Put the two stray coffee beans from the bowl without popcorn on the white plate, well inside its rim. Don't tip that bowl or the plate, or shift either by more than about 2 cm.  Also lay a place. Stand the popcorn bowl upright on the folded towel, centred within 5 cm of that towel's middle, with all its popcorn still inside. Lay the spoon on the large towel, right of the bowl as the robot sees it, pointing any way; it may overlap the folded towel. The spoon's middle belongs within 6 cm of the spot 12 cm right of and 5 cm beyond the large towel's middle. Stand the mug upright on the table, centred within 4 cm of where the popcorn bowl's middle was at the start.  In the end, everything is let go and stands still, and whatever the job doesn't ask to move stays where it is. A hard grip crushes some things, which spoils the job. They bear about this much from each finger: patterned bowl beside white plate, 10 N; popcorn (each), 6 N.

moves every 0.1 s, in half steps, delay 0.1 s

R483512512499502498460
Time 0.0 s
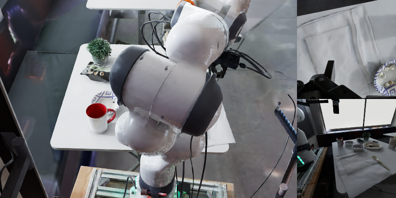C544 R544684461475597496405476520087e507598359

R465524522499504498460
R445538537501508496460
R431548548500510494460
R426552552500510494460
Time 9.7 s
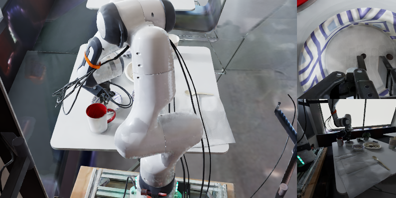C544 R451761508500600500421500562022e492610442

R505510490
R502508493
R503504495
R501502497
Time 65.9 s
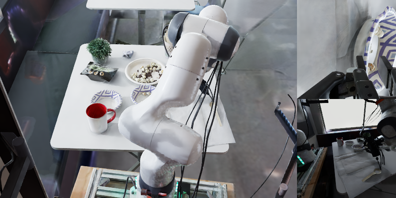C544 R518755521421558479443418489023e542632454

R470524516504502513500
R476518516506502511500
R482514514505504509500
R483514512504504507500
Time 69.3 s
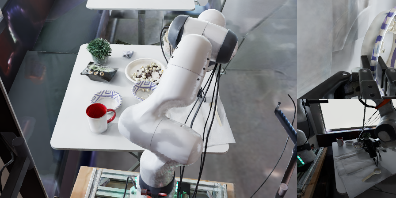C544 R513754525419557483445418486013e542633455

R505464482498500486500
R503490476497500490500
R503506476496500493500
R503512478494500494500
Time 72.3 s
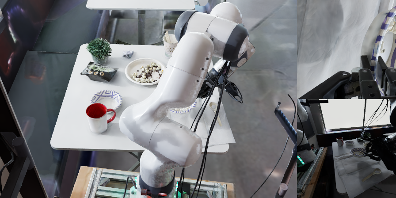C544 R552750503433569473435428477013e547625447

R541524484501490508500
R525520492501492510500
R514524498501494510500
R507524502501494510500
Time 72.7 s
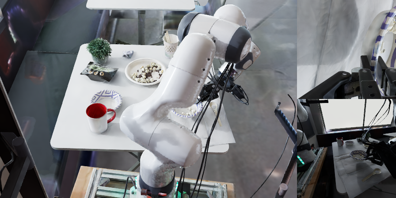C544 R557752501434570472435428476013e548627447

R505526503501494510500
R506526504501496510500
R504522505501496508500
R504524507501496508500
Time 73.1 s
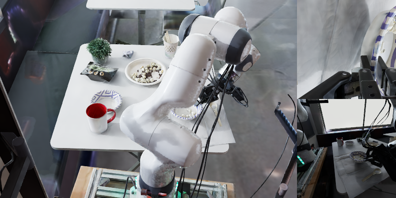C544 R557755500433569471436427476013e549629448

R506524506502496508500
R506526506502496508500
R504522507502496508500
R507518508502498508500
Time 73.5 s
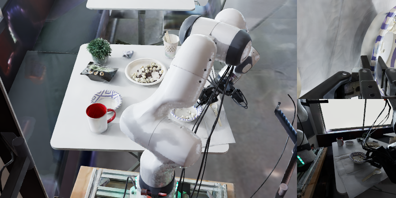C544 R557757500433568471436427476013e550630448

R507514508504498507500
R507512508504498507500
R507510508504498507500
R507510508504498507500
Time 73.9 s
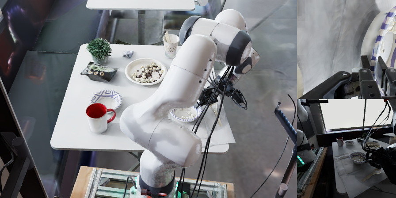C544 R557758500433568471436427476013e550631449

R504508507502498506500
R499506504
R495500504
R494496502
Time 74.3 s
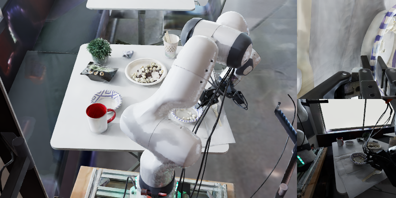C544 R558760501432568471437426474013e551633449

R496494501
R497494499
R499496498
R499496496
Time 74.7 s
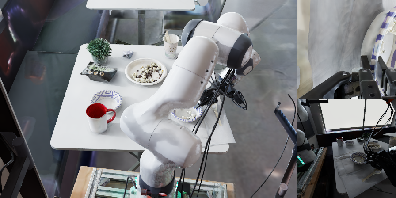C544 R558759501431567471439425474013e552634450

R499498496
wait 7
R499498498500500500510
R499498498500500500510
R499498498500500500508
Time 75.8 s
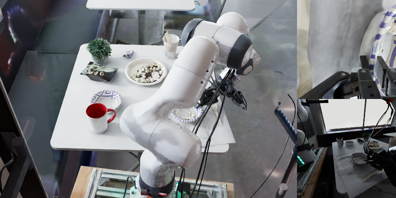C544 R558759501431566471439425474023e552634450

hold
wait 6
R515484506
R529468512
R546444519
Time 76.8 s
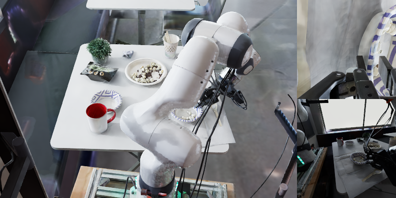C544 R558758501431566471439425474023e552633449

R557428527501500497500
R542404524504502488500
R523386520506502481500
R478402505508500479500
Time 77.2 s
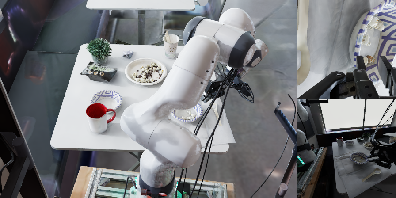C544 R565745504433569473436428473023e550628446

R440424490507500477500
R413454478507500477500
R428484479506500479500
R427498478506500481500
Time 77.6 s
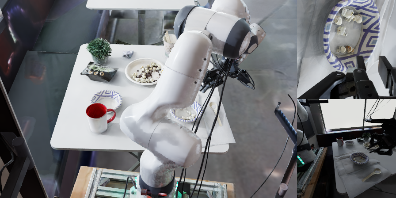C544 R556734503440575474431434470023e542615440

R427502478506502481500
R419504478508504480500
R436502485507504483500
R430496487509504482500
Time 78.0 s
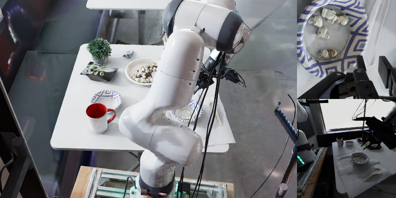C544 R545734499445580474427439468023e534607434

R427494490511504482500
R417494489513504481500
R433494495511506484500
R429492494512506486500
